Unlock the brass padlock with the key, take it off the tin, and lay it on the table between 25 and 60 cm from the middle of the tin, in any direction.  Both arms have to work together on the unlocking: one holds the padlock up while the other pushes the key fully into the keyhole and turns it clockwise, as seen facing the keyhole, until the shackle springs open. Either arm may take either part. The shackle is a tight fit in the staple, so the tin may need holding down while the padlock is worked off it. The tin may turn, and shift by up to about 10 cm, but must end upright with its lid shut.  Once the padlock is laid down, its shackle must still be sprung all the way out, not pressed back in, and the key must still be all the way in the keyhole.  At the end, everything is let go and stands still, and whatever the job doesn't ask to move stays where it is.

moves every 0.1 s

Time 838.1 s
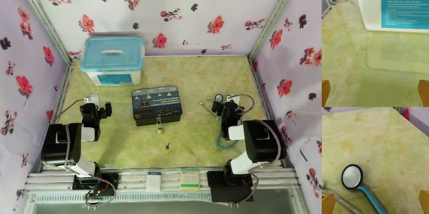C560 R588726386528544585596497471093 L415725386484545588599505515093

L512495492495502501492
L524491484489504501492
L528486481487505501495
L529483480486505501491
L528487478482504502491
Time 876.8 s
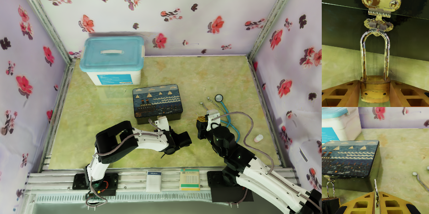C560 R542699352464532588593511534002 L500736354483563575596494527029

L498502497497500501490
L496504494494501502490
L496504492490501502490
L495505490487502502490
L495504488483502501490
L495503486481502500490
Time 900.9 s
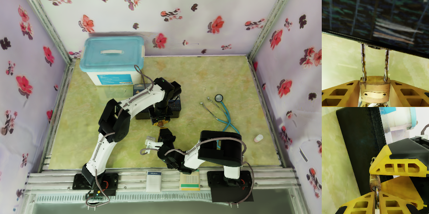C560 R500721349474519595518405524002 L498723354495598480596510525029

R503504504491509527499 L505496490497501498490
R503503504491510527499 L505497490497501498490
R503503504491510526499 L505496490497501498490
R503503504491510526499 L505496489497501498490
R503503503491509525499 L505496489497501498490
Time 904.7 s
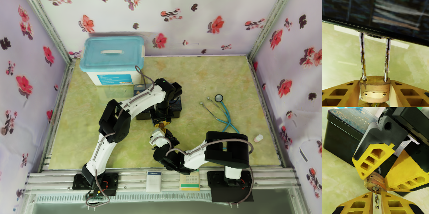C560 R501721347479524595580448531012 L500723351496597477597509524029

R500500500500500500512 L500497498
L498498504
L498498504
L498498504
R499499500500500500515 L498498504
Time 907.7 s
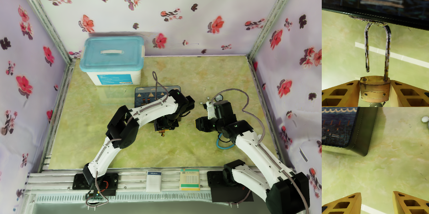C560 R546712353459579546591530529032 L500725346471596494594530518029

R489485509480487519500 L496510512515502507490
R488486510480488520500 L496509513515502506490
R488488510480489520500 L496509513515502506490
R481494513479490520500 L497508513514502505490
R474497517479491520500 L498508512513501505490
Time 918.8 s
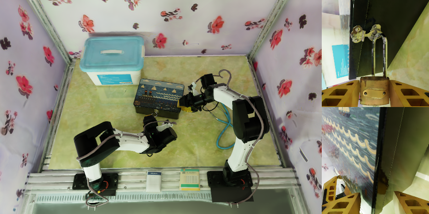C560 R523721376422563500563578500034 L484723362481539590516592464029

R499520480493496494500 L547472500506528486490
R498520480493496494500 L545474500505526486490
R499520480493496495500 L542476499504524487490
R499520480493496495500 L541478498502522487490
R499520480493496494500 L539480498501520487490
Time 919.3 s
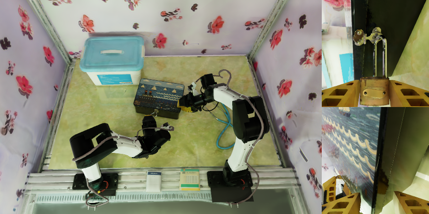C560 R523721376422562500562578500034 L484722363491533594507594468029

R499520480493496494500 L539480497500519487490
R499520480493496495500 L539480497499518486490
R499520480493496495500 L540481496498517485490
R499520480493496494500 L540481496498516485490
R499520480493496494500 L540481496498516484490
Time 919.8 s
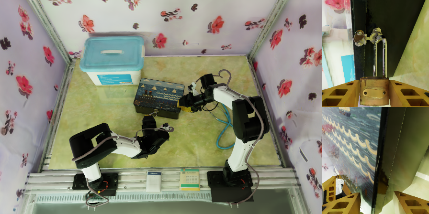C560 R523721376422563500563578500034 L484722363492532594504595468029

R499520480493497494500 L540481496498516484490
R499520480493496495500 L540481496498516484490
R499520480493496494500 L539481496498516484490
R499520479493496494500 L533486495497512487490
R499520479493496494500 L526490494496509490490
R499520478493495494500 L521493493495506491490
R499520478493495494500 L515496492494503492490
R500520478493494494500 L512498490494500493490
R500520478492494494500 L508499488494498494490
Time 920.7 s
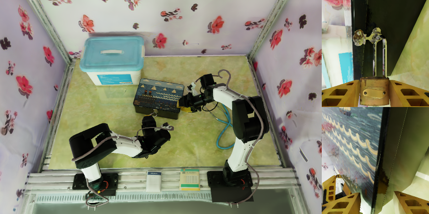C560 R522721376422562499562578501034 L484722362490534593508594467029

R501520479493494494500 L505500487494496494490
R502520480492494494500 L502501487494495495490
R503520481492494493500 L502501487494495494490
R504520481492494493500 L502503487494495494490
R504520482493494493500 L503504486494495494490
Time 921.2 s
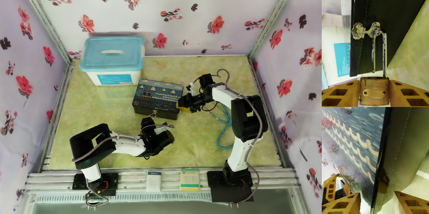C560 R521721375421562496561579503034 L482722360482537591516592465029

R505520482493494493500 L504504485493495494490
R506520483493494492500 L506503485493495493490
R507520484493495492500 L508502485492495492490
R507520485493495492500 L510502485492495491490
R508520485494495491500 L511501484492494489490
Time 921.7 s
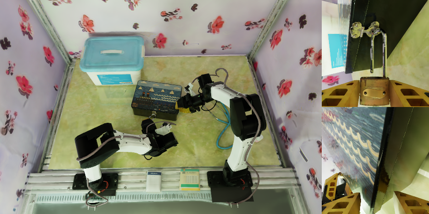C560 R520721374421561492560580506034 L482723357476541588524590465029

R508520486494496491500 L512501484492494488490
R509520486494496491500 L514501484491494487490
R509520487494496491500 L515501484492494486490
R509519487494496492500 L516500484492494485490
R509519487494496491500 L517500484492494485490
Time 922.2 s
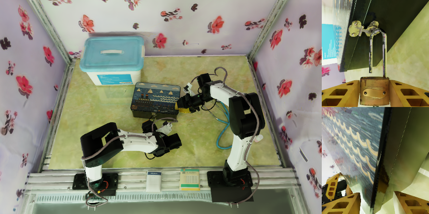C560 R520721373421560489559580509034 L483723354471547583535586463029

R509519488494496491500 L518500485492493484490
R510518488494497491500 L519500485493493484490
R510518488494497491500 L520500485493493483490
R510519488494497491500 L521500485494493482490
R510519489494497491500 L522500485494493482490
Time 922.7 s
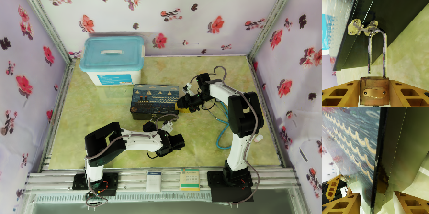C560 R520721373421560486559580510034 L484724352467553578545582464029

R510519489495497491500 L523499486495493482490
R510519490495497491500 L524499486495494482490
R510519491495497491500 L524498488496495482490
R510519491495497491500 L524498489497495483490
R510519491495498491500 L524497490497497484490
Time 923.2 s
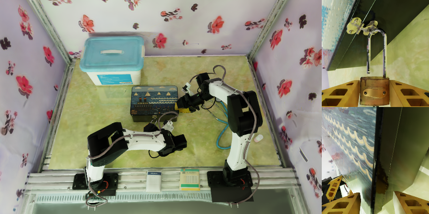C560 R520721373421560484559580512034 L486725350466557575553577466029

R510519492496498491500 L524497491498498485490
R510519492496499491500 L523497492498499486490
R510519492496499491500 L523496493498499487490
R510519492496499491500 L522496494498500488490
R510519492495499491500 L522496494498500488490
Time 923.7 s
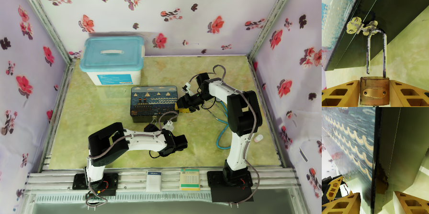C560 R520721373422560484559580512034 L486725349466558574557575467029

R510519492495499491500 L522496494498500488490
R510519492495499491500 L520496495499501490490
R510518492496499491500 L519496495499501491490
R510519493496500491500 L518496496500502492490
R510518493496500491500 L517495497500502492490
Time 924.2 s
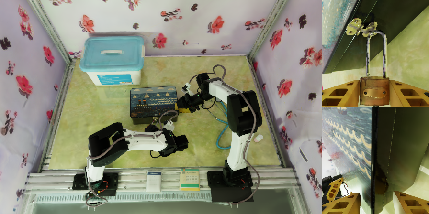C560 R520721372422560483559580512034 L487725348467560572559573466029

R510519493496500491500 L516495498500502493490
R510519493496500491500 L516495498500502493490
R510519493496500491500 L522490502502502488490
R510519493496500491500 L527484506503502483490
R510519493496500491500 L528483508503502481490
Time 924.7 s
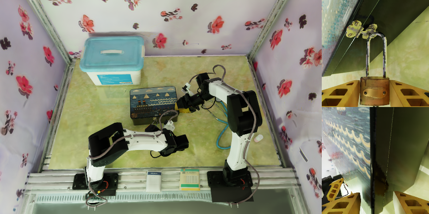C560 R520721372422560483559580512034 L488725348468561572561572466029

R510519493496500491500 L528483509503502479490
R509518493496500491500 L529482511503502478490
R508519493496500491500 L531481513504502476490
R508518492496499491500 L534481513505503474490
R507518492496499492500 L536481513506504473490
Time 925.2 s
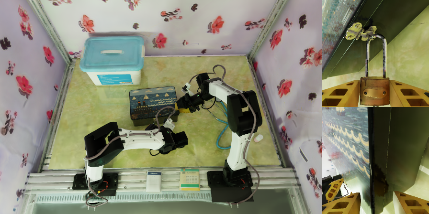C560 R520721372422560483559580512034 L488725348471567568566565463029

R506518491495499492500 L539480513506505471490
R506518491495499492500 L542479513506505470490
R505518491495499492500 L545478513506506469490
R505518490495499492500 L548477513506506468490
R504518490495499492500 L550475513507507467490
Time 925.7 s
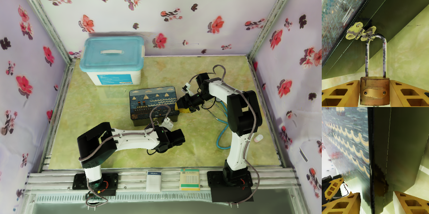C560 R520721372422560483559580512034 L488725348478571567570559460029

R504518489495498493500 L552473514507507466490
R503518489495498493500 L553471514508509466490
R502518488495498493500 L555471513508510467490
R502518488494498493500 L557470513509511468490
R502519488494498493500 L558468512509513468490
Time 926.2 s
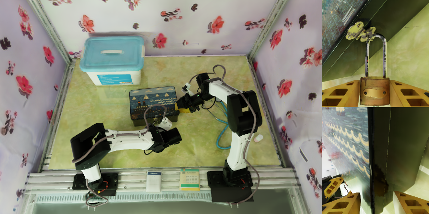C560 R520721372422560483559580512034 L488725348484573567572555458029

R502519488494498493500 L558467512509514469490
R502519488495498493500 L557466512508516469490
R502519488494498493500 L557465512508516470490
R502519488494498493500 L557465512508517470490
R502519487494498493500 L557464512509517470490
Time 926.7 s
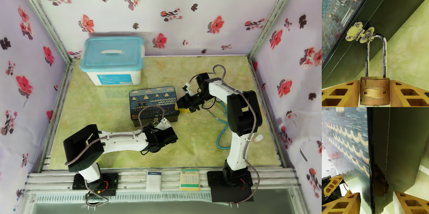C560 R520721372422560483559580512034 L487725348492573568568554451029

R502519487494498493500 L557463512509518470490
R502519487494498493500 L557462512508518470490
R502519487494498493500 L557461511508519470490
R501519487494498493500 L554461511508518471490
R502519487494498493500 L552462511509517472490
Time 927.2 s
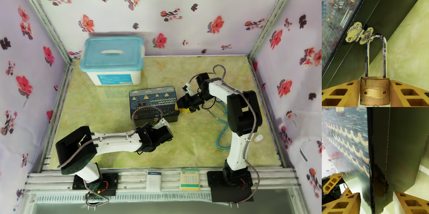C560 R520721372422560483559580512034 L487725349499574568563553443029

R502519488494498493500 L552462511509515472490
R502519488494498493500 L553462510508513472490
R502519487494498493500 L554462510508511472490
R502519487494498493500 L554462509507510471490
R501519487494498493500 L554462509507510471490
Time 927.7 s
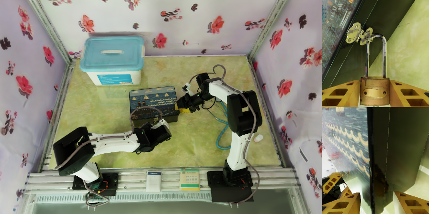C560 R520721372422560483559580512034 L486725349501573568561554441029

R502519488494498493500 L554462509507509471490
R502519487494498493500 L554462509507509471490
R501519487494498493500 L554462509507509471490
R501519487494498493500 L554462509507509471490
R502519487494498493500 L559457510509514469490
R502519488494498493500 L559457510509514468490
R502519487494498493500 L559457510508514468490
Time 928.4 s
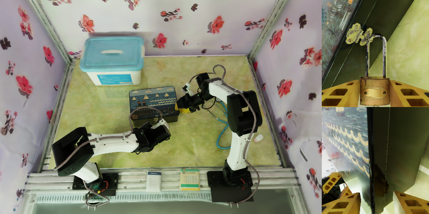C560 R520721372422560483559580512034 L486725350502573568559554440029

R501519487494498493500 L560457510508512468490
R502519488494498493500 L559457509508511468490
R502519487494498493500 L559457509508511468490
R501519487494498493500 L559457509508511468490
R501519487494498493500 L559457509508511468490
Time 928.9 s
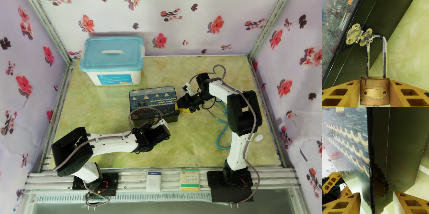C560 R520721372422560483559580512034 L486725350503573568558554439029

R501519487494498493500 L559457509508510468490
R501519487494498493500 L559457509508510468490
R501519487494498493500 L559457509508510468490
R501519487494498493500 L559457509508510468490
R501519487494498493500 L559457509508510468490
R501519487494498493500 L559457509508510468490
R501519487494498493500 L500500500500500500490
R501519487494498493500
R501519487494498493500 L502499500
R501519487494498493500 L503499500
R501519487494498493500 L512491502502502492490
R501519487494498493500 L523483505503504485490
R501519487494498493500 L532476506505506480490
R501519487494498493500 L540470507506507476490
R501519487494498493500 L546464509507509473490
R501519487494498493500 L552459510508511470490
R501519487494498493500 L553457510509514470490
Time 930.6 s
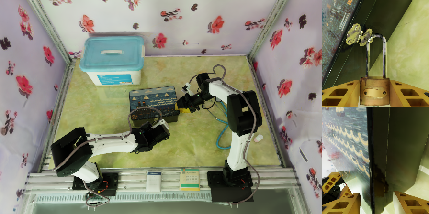C560 R520721372422560483559580512034 L486725350504573568557554438029

R501519487494498493500 L554455510510517469490
R501519487494498493500 L554454511511519470490
R501519487494498493500 L553453511512521470490
R501519487494498493500 L552451511513523471490
R501519487494498493500 L552450512514524472490
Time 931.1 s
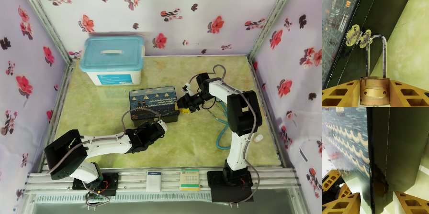C560 R520721372422560483559580512034 L485725351513572568551554433029

R501519487494498493500 L553450511513521472490
R501519487494498493500 L555450510512517472490
R501519487494498493500 L556450509511515471490
R501519487494498493500 L556450509510513470490
R501519487494498493500 L556450509510513470490
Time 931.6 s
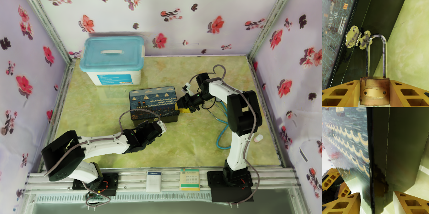C560 R520721372422560483559580512034 L485725351515572568546556431029

R501519487494498493500 L556450508510513470490
R501519487494498493500 L556450508510512469490
R501519487494498493500 L556450508510512469490
R501519487494498493500 L557450508510512469490
R501519487494498493500 L557450508510512469490
R501519487494498493500 L557450509510512469490
R501519487494498493500 L557450509510512469490
R501519487494498493500 L558450509510512469490
R501519487494498493500 L500500500500500500490
R501519487494498493500
R501519487494498493500 L502498500
R501519487494498493500 L503498500
R502519487494498493500 L515490502502503493490
R501519487494498493500 L528481504504505486490
R501519487494498493500 L536474506505508483490
R501519487494498493500 L543467507507510479490
R501519487494498493500 L544465507510514479490
R501519487494498493500 L545463508512517479490
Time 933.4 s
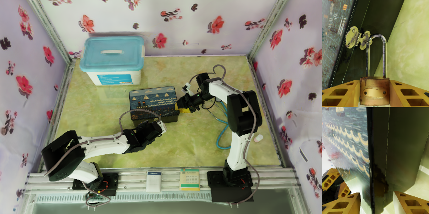C560 R520721372422560483559580512034 L485725351515572568545557431029

R501519487494498493500 L544462509515520480490
R501519487494498493500 L544460510517522480490
R501519487494498493500 L544459509520524480490
R501519487494498493500 L544457509522526481490
R501519487494498493500 L543456508524528482490
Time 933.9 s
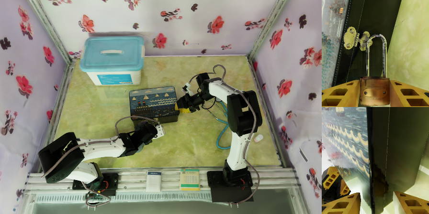C560 R520721372422560483559580512034 L484726353522564574532567432029

R501519487494498493500 L543455507526529482490
R501519487494498493500 L543454506527529482490
R501519487494498493500 L543453504527529482490
R501519487494498493500 L542453502527528483490
R501519487494498493500 L541453501527527483490
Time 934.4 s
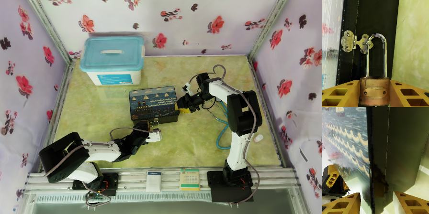C560 R520721372422560483559580512034 L484726355533551579517580442029

R501519487494498493500 L541454499525526483490
R501519487494498493500 L540455498522526484490
R501519487494498493500 L540456497519524484490
R501519487494498493500 L539457495516523484490
R501519487494498493500 L539457494514521483490
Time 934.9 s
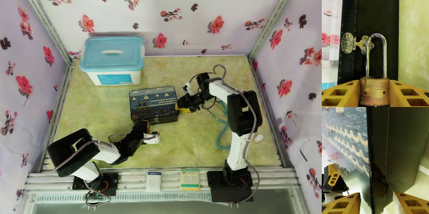C560 R520721373422560483559580512034 L484727356539542582510587451029

R501519486494498493500 L539457494512520483490
R501519486494498493500 L539457493511519483490
R501519486494497493500 L539458493510519483490
R501519486494497493500 L539458493509519482490
R500519486494497493500 L538458493509518482490
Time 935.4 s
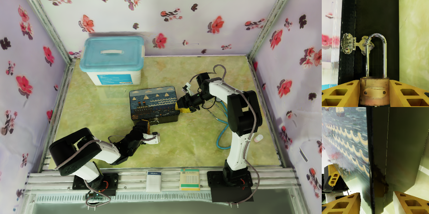C560 R520721373422560483559580512034 L484727356540541582508588453029

R500519486494497493500 L538458493509518482490
R500519486494498493500 L538458492509518482490
R500519485494497493500 L541455492509518481490
R499519485494497493500 L543453491509518481490
R499519485494497493500 L544452491509518480490
R498520484493497493500 L545451491509518480490
R498520483493497494500 L548449490509518479490
R498520483493497494500 L548448490509518479490
R497520482493496494500 L550447490509518479490
R497520482493496494500 L549448491509518479490
R496520482493496494500 L551447490509518478490
R496520482493496494500 L551447491509518478490
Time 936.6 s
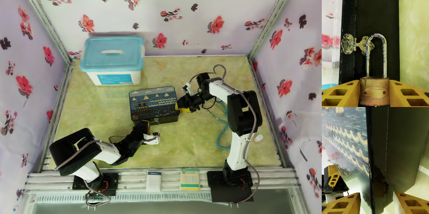C560 R520721373422560483559580513034 L484726356539540583508588453029

R496520482493496494500 L550447491508518478490
R496520482493496494500 L550447492508519478490
R496520482493496494500 L550448492508519478490
R496520482493496494500 L550448492508519478490
R496520482493496494500 L550448492508519478490
R496520482493496494500 L550448492508519478490
R496520482493496494500 L550448492508519478490
R496520482493496494500 L550448492508519478490
R496520482493496494500 L550448492508519478490
R496520482493496494500 L550448492508519478490
R496520482493496494500 L550448492508519478490
R496520482493496494500 L550448492508519478490
R500500500500500500500 L500500500500500500490
hold
R500500499 L502499499
R500499499 L503498499
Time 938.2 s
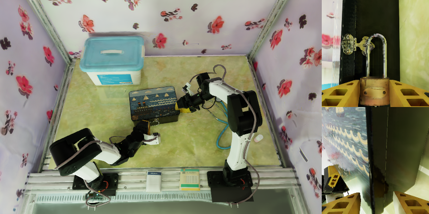C560 R520721373422560483559580513034 L484726356539540583508588454029

R501499499 L503498499
R502498499 L503498499
R502497499 L503498499
R503496500 L502498499
R503496499 L502498500
R502499497499499499500 L510488500502504495490
R501501495498498499500 L516480500504506491490
R500503493497498498500 L520473500505507488490
R500503493497498498500 L520474500505507488490
R500505491497498498500 L524469500506509487490
R499506490496497498500 L528466499507510485490
R499508489496497497500 L531463499507510484490
R498509488495497497500 L533460499507511483490
R498509487495497497500 L533459499508511482490
R498511485494497497500 L535457499508512482490
R497513483494496496500 L538455498508512481490
R496515482493496496500 L540453498509513480490
R496515481493496496500 L540452498509513480490
R496515481493496496500 L540452498509513479490
R496515482493496496500 L541451498509513479490
R496515482493496496500 L541451498509513479490
R496515481493496496500 L541451498509513479490
R496515481493496496500 L541451498509513479490
R496515481493496496500 L541451498509513479490
R496515482493496496500 L541451498509513479490
R496515481493496496500 L541451498509513479490
R496515481493496496500 L541451498509513479490
R496515482493496496500 L541451498509513479490
R496515481493496496500 L542452495510515480490
R496515482493496496500 L544452492511517481490
R496515482493496496500 L546449490513517481490
R496515481493496496500 L547447488514518481490
R496515482493496496500 L548445487516518480490
R496515482493496496500 L547446488515519480490
R496515482493496496500 L548444487515520479490
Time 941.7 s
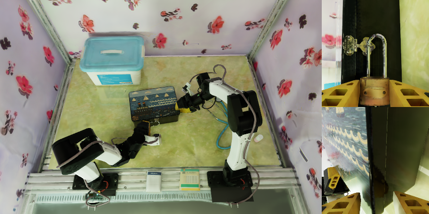C560 R520721373422560483559580513034 L484726355537538585506590457029

R496515481492496496500 L547445487514520478490
R496515482493496496500 L547445488513520478490
R496515482493496496500 L547445488512520477490
R496515482492496496500 L547446488511520477490
R496515482493496496500 L547445488512520477490
